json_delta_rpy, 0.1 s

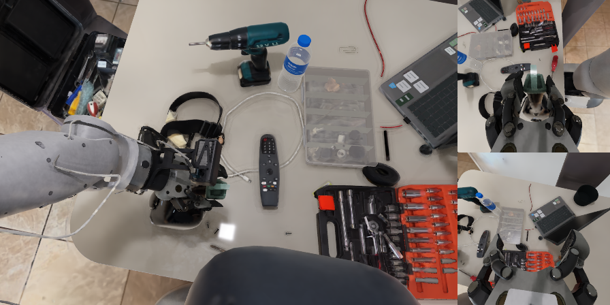R 557 -356 375, 78 19 -59, 24 -97 1, 121. L 307 94 273, 7 -80 -60, -100 -8 -1, 41. Camera 170 44 953, 30 6 -95, 20 -98 0

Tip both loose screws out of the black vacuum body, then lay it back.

{"left": {"position": {"x": 0.9, "y": -13.4, "z": -2.9}, "rotation": {"roll": 0.2, "pitch": 0.0, "yaw": 0.0}, "grip": 0.28}}
